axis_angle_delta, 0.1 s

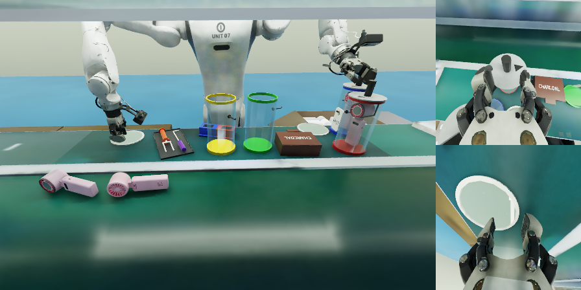R 275 -442 33, -12 0 -99, 99 4 -12, 57. L 276 539 281, 89 15 -42, 16 -99 -1, 54. Camera 1059 6 441, -87 -2 -50, -2 100 -1

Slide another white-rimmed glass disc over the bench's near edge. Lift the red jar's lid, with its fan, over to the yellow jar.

right position: -0.1 -0.2 -1.0; rotation: 0.97 -0.13 -0.19 0.1; gripper: 5.8
left position: 2.1 0.5 -0.9; rotation: -0.68 0.07 0.73 0.6; gripper: 5.4
